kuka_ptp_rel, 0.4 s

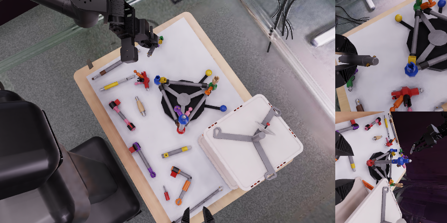R joints -62 -118 95 -128 -59 -16 40, 298 -304 272, 44 77 -46, 87 -50 0, 38. L joints -96 70 -110 -119 -10 20 -51, 486 262 166, 39 -13 -91, -77 49 -40, 16. Camera 270 -193 1102, 13 21 -97, 85 -53 0

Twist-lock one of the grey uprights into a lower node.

R: GRIP(39.9)
L: PTP_REL {A1 3.03, A2 4.94, A3 7.85, A4 -2.91, A5 13.89, A6 5.07, A7 1.34}
L: GRIP(0.5)
